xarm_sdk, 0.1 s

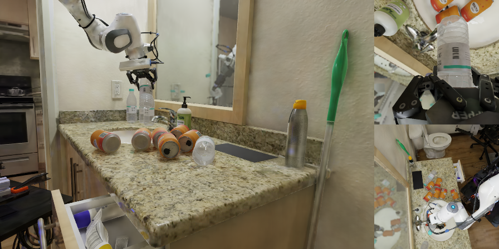R 687 -215 215, 52 3 -85, -27 95 -13, 63. Camera -294 -838 211, 92 38 -15, 38 -92 3
arm.set_servo_cartesian([686.8, -214.9, 215.1, -171.1, 30.3, -159.4])
arm.set_gripper_position(634)

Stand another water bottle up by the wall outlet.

arm.set_servo_cartesian([764.5, -113.7, 229.5, -172.2, 41.6, -155.8])
arm.set_gripper_position(232)
